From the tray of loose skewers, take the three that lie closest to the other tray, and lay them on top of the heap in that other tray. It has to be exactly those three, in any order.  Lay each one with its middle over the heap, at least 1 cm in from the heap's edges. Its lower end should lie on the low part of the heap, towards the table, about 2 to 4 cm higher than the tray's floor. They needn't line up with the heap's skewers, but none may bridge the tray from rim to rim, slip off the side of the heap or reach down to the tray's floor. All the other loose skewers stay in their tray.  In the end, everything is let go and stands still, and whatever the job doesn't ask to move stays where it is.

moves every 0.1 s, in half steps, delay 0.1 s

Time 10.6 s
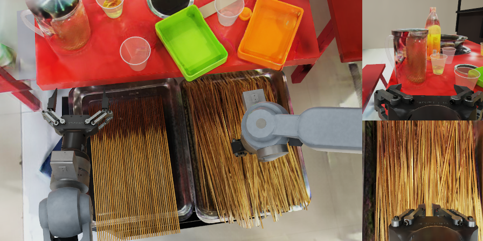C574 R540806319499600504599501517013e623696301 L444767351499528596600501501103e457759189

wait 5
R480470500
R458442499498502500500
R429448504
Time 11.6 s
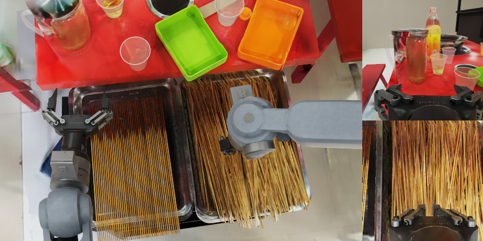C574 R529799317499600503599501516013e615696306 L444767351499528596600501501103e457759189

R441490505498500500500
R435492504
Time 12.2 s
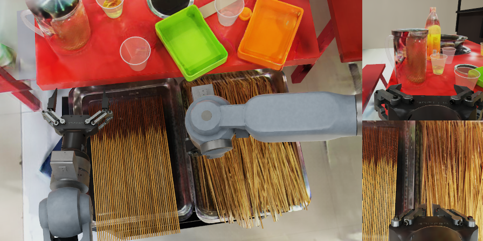C574 R510798317499600501599501516013e598699314 L444767351499528596600501501103e457759189

R443504501498502500500
R441506501
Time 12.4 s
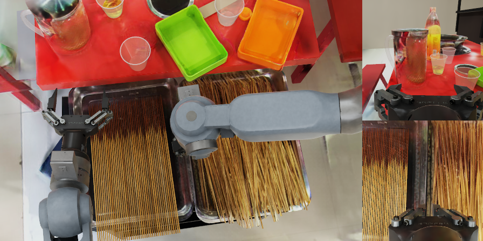C574 R504798317499600501599500516013e592701315 L444767351499528596600501501103e457759189

R443504503
R469504504
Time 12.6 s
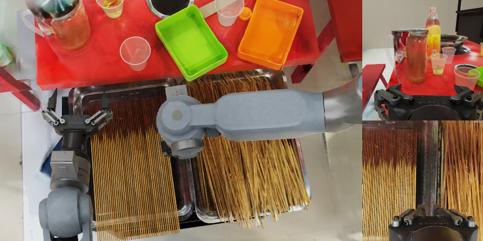C574 R498799317499600501599501516013e587702316 L444767351499528596600501501103e457759189

R483514504
R488522501498502500500
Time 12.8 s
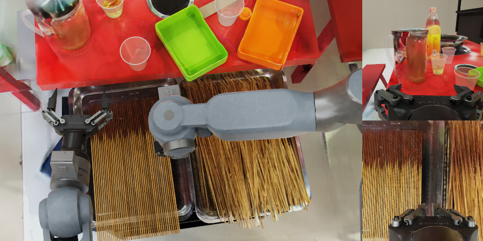C574 R496800317499600501599501515013e584703316 L444767351499528596600501501103e457759189

R488524499
R492520501
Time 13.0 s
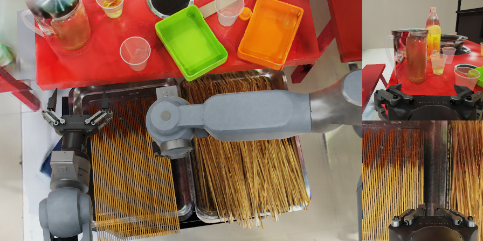C574 R495802317499600500599501514013e583704316 L444767351499528596600501501103e457759189

R492516501
R494514501
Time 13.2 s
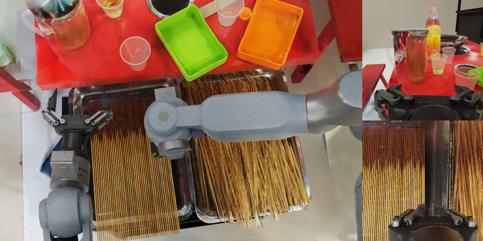C574 R494804317499600500599501514013e582705316 L444767351499528596600501501103e457759189

R494514499
R494514499
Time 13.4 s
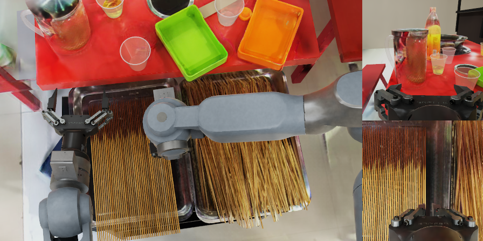C574 R494805317499600500599501514013e581706315 L444767351499528596600501501103e457759189

R492514499e491518493
R496508502e495516495
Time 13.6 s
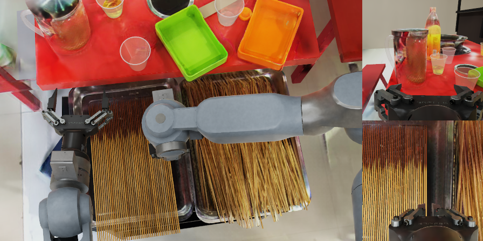C574 R493807317499600500599500515013e581707315 L444767351499528596600501501103e457759189

hold
R498498502
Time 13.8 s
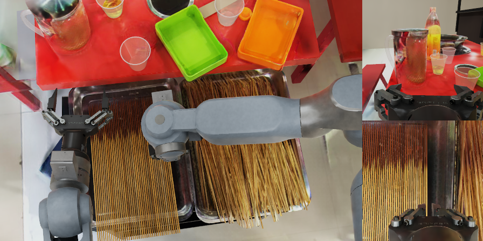C574 R493807317499600500599501515013e580708315 L444767351499528596600501501103e457759189

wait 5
R498504502
R498510504
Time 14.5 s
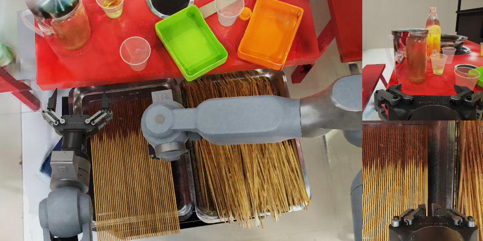C574 R493807317499600500599501515013e580708315 L444767351499528596600501501103e457759189

R498512502
R500514500
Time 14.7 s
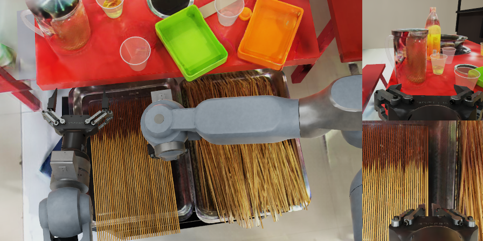C574 R493808318499600500599501514013e580709314 L444767351499528596600501501103e457759189

R502516498
R502516498
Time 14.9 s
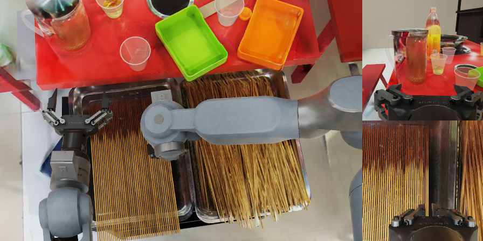C574 R493810318499600500599501514013e580709314 L444767351499528596600501501103e457759189

R500516498
R500512498
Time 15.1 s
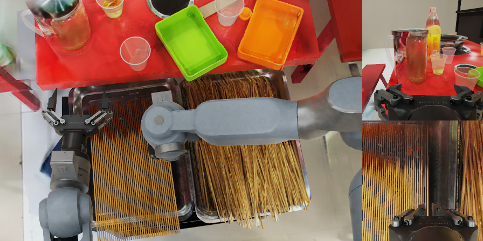C574 R493811318499600500599501514013e580710314 L444767351499528596600501501103e457759189

R504512498
R506514501
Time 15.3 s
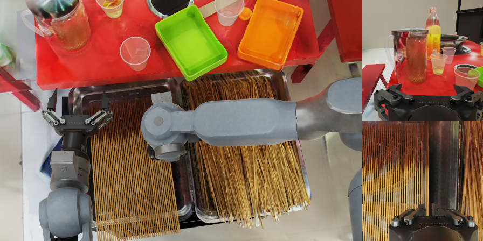C574 R493812317499600500599501515013e579710314 L444767351499528596600501501103e457759189

R506514501
R506508501
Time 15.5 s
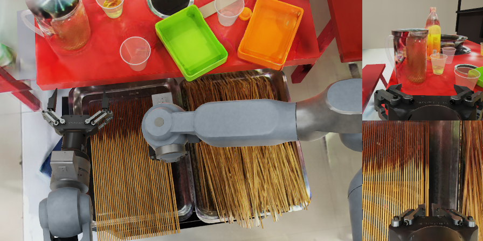C574 R493814317499600500599501515013e579711314 L444767351499528596600501501103e457759189

R504502500e502510496
Re502510496
